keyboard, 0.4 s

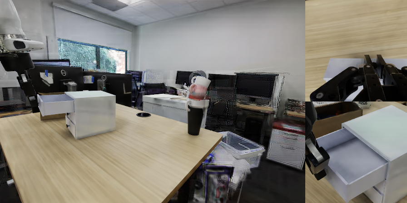R -416 132 512, 15 98 12, -65 1 76, 14. Camera 277, 1 21 98, 100 -5 0

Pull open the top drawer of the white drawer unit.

> a1 x14
